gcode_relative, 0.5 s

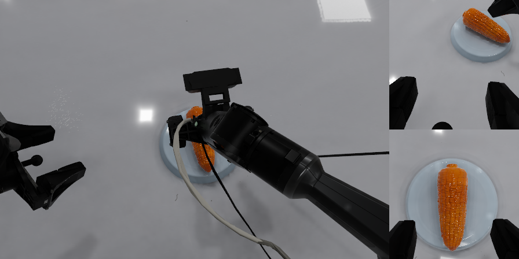R 363 -10 150, 51 14 -85, 17 -98 -6, 76. L 285 229 217, 55 -63 -56, -75 -66 1, 68. Camera 82 19 694, 45 -1 -89, -2 -100 0

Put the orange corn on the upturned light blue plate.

M2
